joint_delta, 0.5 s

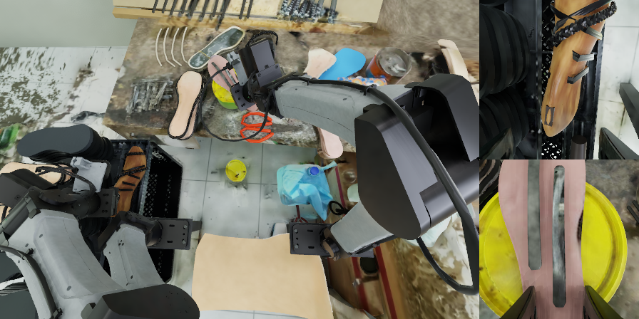R joints 30 107 64 -6 -2 -2, 410 6 80, 55 36 -75, 55 -84 0, 33. L joints 59 41 23 -51 3 58, 88 370 60, 22 27 -94, 4 -96 -27, 60. Camera 51 -19 586, 28 4 -96, 3 -100 -4

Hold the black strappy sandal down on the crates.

R529360401552433429501 L500500500500500500501
